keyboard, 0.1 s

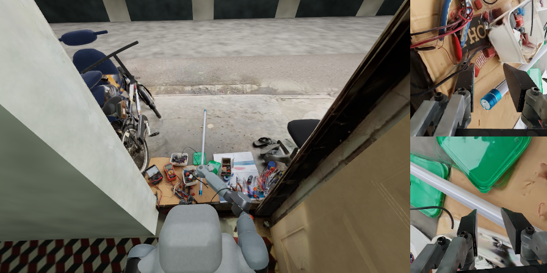R -30 1248 777, 1 87 50, 38 46 -80, 28. L -149 1236 544, -17 62 77, 29 -71 64, 32. Camera 1345, -1 71 70, 100 1 0

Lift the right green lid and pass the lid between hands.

R> d10 f3 w3 e7 j3 x1 L> x1
